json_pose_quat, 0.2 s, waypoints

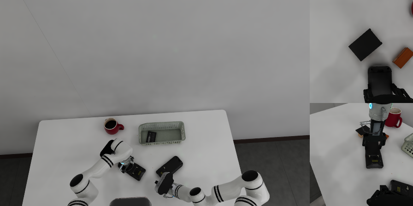R 259 -35 91, 33 48 -82, 83 -56 0, 0. L 364 124 34, 0 0 -100, 84 -55 1, 60. Camera 71 -19 1275, 49 -1 -87, -3 -100 0
{"right": {"position": [0.259, -0.035, 0.091], "rotation": [0.141, -0.840, -0.449, -0.269], "gripper": 0.000}, "left": {"position": [0.364, 0.124, 0.034], "rotation": [0.003, 0.880, 0.475, 0.001], "gripper": 0.060}}

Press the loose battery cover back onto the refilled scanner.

{"right": {"position": [0.259, -0.034, 0.091], "rotation": [0.145, -0.839, -0.453, -0.266]}, "left": {"position": [0.364, 0.125, 0.041], "rotation": [0.002, 0.879, 0.477, 0.000], "gripper": 0.062}}
